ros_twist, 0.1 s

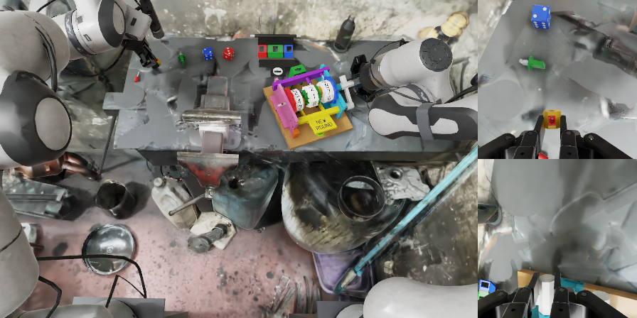R 683 -338 84, 44 14 -89, -84 -30 -46, 21. L 748 265 88, 12 -24 -96, -92 -39 -2, 21. Camera 72 -2 922, 39 0 -92, 2 -100 1

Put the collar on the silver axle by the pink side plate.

right_twist: {linear: {x: 0.000, y: 0.000, z: 0.000}, angular: {x: 0.00, y: 0.00, z: 0.00}}
right_gripper: {position: 0.000}
left_twist: {linear: {x: -0.082, y: -0.129, z: 0.151}, angular: {x: 0.01, y: 0.00, z: -0.08}}
left_gripper: {position: 0.000}
